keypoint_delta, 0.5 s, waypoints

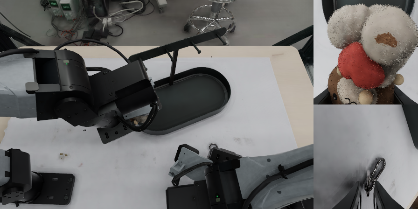R 138 532 153, 14 78 60, 28 -62 74, 17. L -91 453 233, 7 92 39, 40 33 -85, 52. Camera 554, -1 86 50, 100 1 0

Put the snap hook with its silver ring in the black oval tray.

R501503502506488514497509488 L500500500498499504501502496
